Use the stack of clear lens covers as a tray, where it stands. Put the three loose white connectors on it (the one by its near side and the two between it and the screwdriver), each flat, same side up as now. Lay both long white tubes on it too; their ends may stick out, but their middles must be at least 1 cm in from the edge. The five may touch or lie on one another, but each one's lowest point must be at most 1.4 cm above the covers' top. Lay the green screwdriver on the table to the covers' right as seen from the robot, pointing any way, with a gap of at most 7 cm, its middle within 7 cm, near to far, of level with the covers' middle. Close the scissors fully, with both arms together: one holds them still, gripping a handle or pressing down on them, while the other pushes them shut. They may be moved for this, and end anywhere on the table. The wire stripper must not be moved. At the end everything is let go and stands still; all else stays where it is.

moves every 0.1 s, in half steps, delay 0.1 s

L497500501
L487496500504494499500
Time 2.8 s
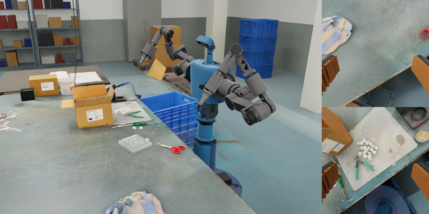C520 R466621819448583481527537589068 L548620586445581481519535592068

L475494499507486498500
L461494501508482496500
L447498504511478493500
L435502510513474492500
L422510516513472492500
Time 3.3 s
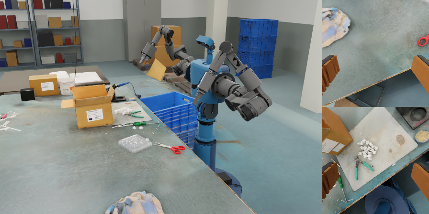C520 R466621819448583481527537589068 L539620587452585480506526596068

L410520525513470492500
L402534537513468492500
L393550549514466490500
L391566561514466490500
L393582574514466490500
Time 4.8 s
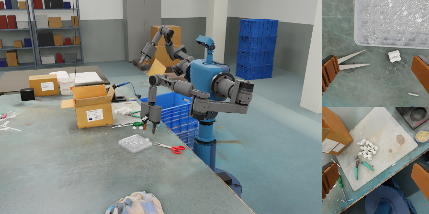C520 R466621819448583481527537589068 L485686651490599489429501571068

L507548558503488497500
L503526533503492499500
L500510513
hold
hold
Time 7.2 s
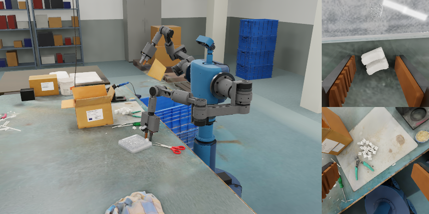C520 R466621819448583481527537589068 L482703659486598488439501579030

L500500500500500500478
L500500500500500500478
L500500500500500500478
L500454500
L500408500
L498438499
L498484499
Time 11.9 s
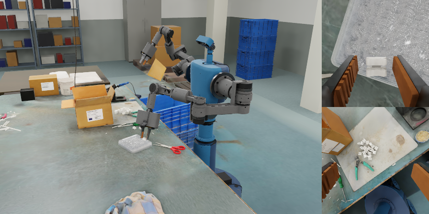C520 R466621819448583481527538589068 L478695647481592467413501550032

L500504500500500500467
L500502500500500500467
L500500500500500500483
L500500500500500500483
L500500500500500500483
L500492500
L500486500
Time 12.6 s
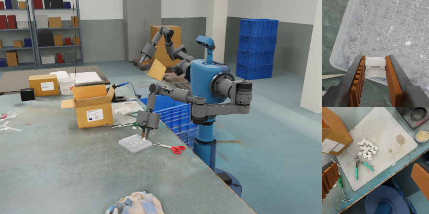C520 R466621819448583481527538589068 L478696647481592467413500550018

L495486496
L490488492
L493494495
hold
hold
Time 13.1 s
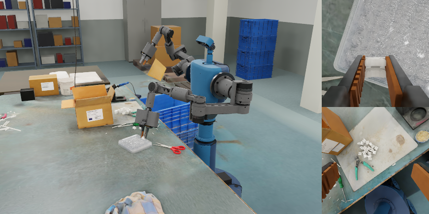C520 R466621819448583481527538589068 L477693646481592467413500549018

hold
L495504496
L488510491
L492510493
L497508497
L498504499500500500514
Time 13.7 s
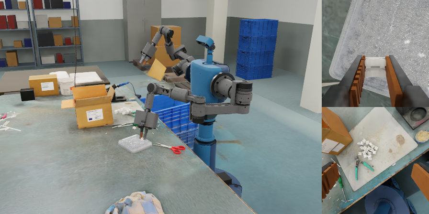C520 R466621819448583481527538589068 L475695645482592467413500549018

L500502500500500500513
L500500500500500500505
hold
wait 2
L500458500
L500416500
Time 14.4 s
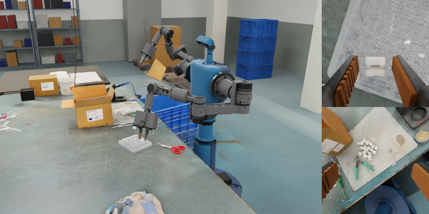C520 R466621819448583481527538589068 L475693645482593467413500550031

L500444500
L499486502
hold
hold
hold
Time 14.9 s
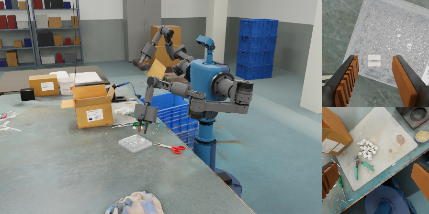C520 R466621819448583481527537589068 L475685645481592467413500550031

hold
L499500502500502500500
L498502506501508498500
L498506512501514496500
L498510518502520494500
L496512524504526495500
L493514531505532493500
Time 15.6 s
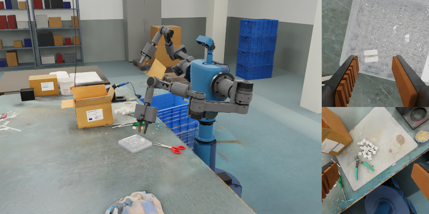C520 R466621819448583481527537589068 L474686648480593470420502560031

L493514536505538493500
L494516540506540494500
L494518545506544494500
L494516547506548496500
L495516549506550496500
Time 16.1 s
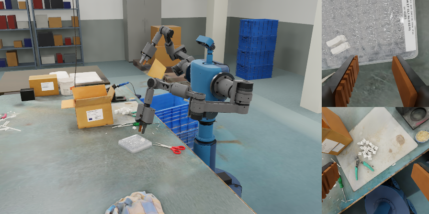C520 R466621819448583481527538589068 L473690658477596483450503586031

L496514552505552498500
L497514556506554500500
L497512556506554500500
L497510554506554502500
L497508554507552505500
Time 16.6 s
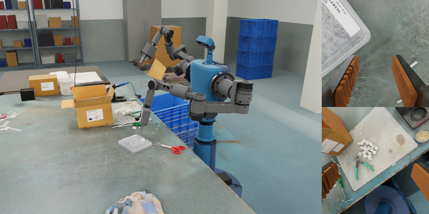C520 R466621819448583481527538589068 L471694672474597501499499600031

L500508558506552506500
L501506556505550508500
L501504551505548508500
L502502547505546508500
L501500545505542510500
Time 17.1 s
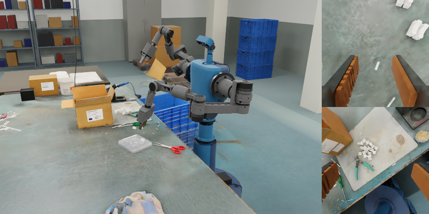C520 R466621819448583481527538589068 L471695687473594519547495588031

L502498541505536510500
L502498537503532510500
L501498532503530510500
L502498529504526508500
L503498522502518507500
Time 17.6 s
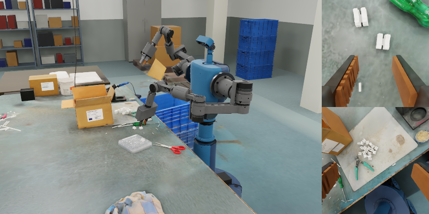C520 R466621819448583481527538589068 L472695697473591532573498568031

L501498515502512505500
L499498508501508503500
hold
hold
hold
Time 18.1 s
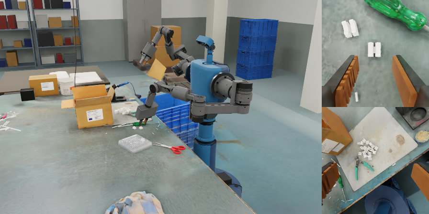C520 R466621819448583481527538589068 L472695700473590535578500562031

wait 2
L496510505
L493522508
L492526510500502500500
L494516506
L496510505
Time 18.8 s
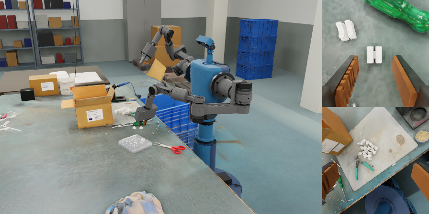C520 R466621819448583481527538589068 L470698701473590535579500562031

L496510505
L498510506
L498510506
L497510503
L497508503
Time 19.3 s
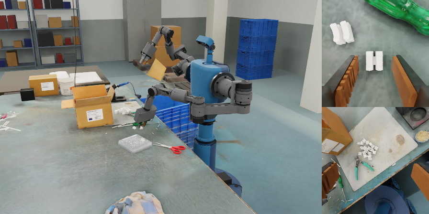C520 R466621819448583481527538589068 L469701702473590535579500561031

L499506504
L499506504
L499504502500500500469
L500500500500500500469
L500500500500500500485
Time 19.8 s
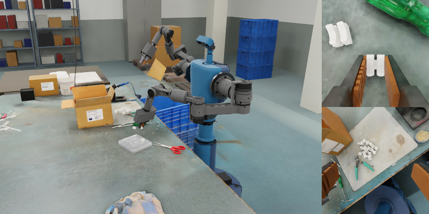C520 R466621819448583481527538589068 L469702703473590535579500561016

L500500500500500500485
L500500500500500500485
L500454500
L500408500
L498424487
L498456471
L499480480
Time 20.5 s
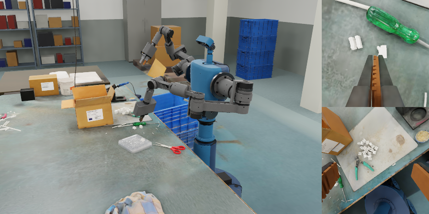C520 R466621819448583481527538589068 L469689702473589535579500561000

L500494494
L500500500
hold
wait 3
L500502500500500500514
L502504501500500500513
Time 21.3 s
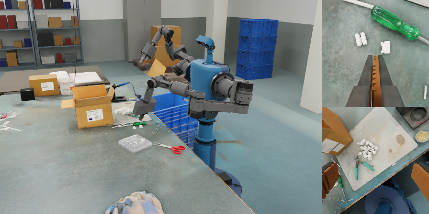C520 R466621819448583481527538589068 L469687700473589535579500561008

L501504503502500501505
L499504502
L499504502
L501504503
L499504502
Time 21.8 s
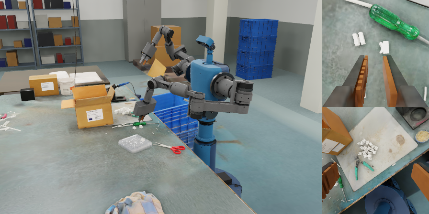C520 R466621819448583481527538589068 L469688700473589536579499561014

L499504502
L501504503
L501504503501498503500
L499506502
L498506499
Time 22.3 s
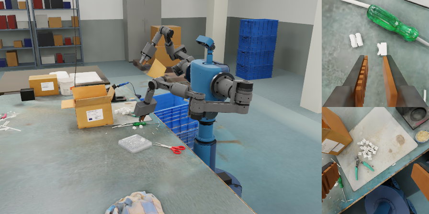C520 R466621819448583481527538589068 L470690702472589536579500562014

L499504502
L501504503
L501504503
L499504502
L499504502
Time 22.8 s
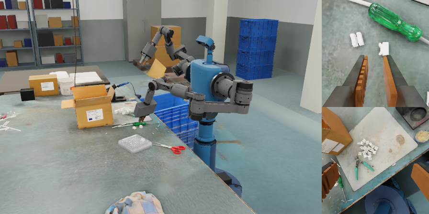C520 R466621819448583481527538589068 L469691701472589536578500562014

L501504503502500501500
hold
L500504500502500501512
L499504502502500501512
L499504502
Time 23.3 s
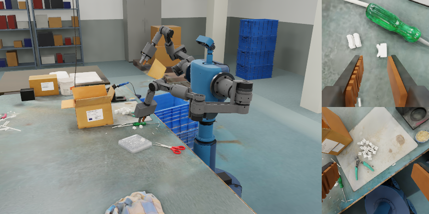C520 R466621819448583481527538589068 L469691702471588537579499562024

L499504502
L501506503
L501506503
L499504502
L499504502501498503500
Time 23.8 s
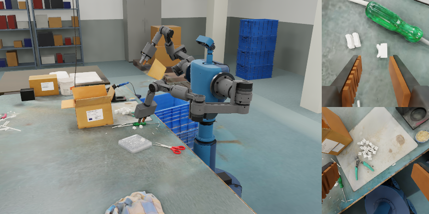C520 R466621819448583481527538589068 L469693702471588538578499562025

L501504503
L500506500
L499506502
L499504502
L501504503
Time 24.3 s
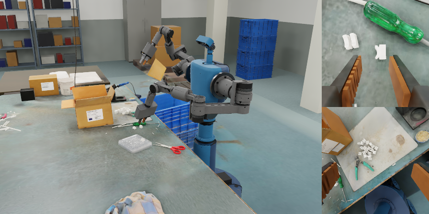C520 R466621819448583481527538589068 L469694703470587538578500563025

L501504503
L499504502
L499504502502500501500
L501504503
L501506504
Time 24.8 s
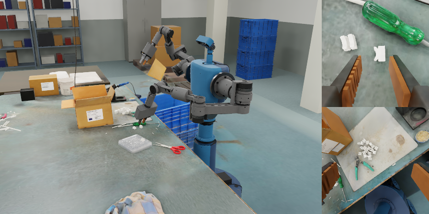C520 R466621819448583481527538589068 L470695704469587539578500562025

L499504502
L499502502
L499504502501500503500
L499506502
L500504500
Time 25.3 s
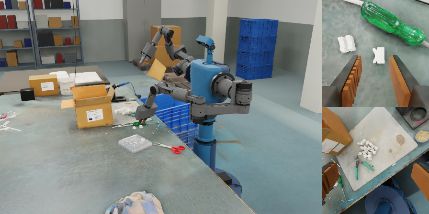C520 R466621819448583481527538589068 L470696704469587539578500562025

L499504502
L499504502
L499504502
L499504502502498501500
L501506503
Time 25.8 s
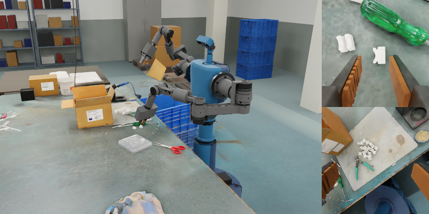C520 R466621819448583481527538589068 L469697704468586539578500563025

L501506504
L499504502
L499504502
L499504502
L501504503502500501500
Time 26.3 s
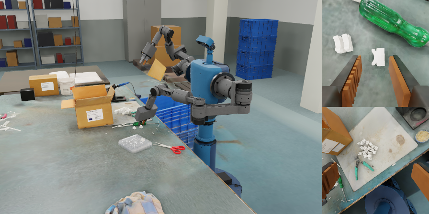C520 R466621819448583481527538589068 L469698705468586539577500563025

L501504503
L499506502
L499506502
L499504502
L499502502501500503500
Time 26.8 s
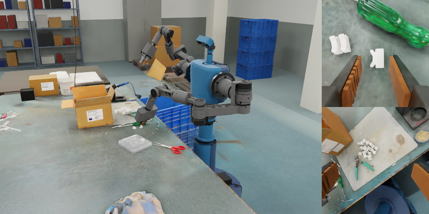C520 R466621819448583481527538589068 L469699705468586540577499563025

L499502502
L499504502
L499506502
L499506502
L499504502
